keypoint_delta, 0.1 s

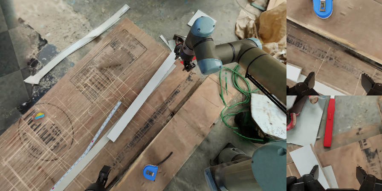R 207 786 314, -2 100 -5, 50 -3 -87, 74. L -161 670 -243, 0 100 0, -29 0 -96, 87. Camera 842, 0 99 17, 100 0 0

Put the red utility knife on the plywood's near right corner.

R553505544509500502489499492 L500500500499500496501500504
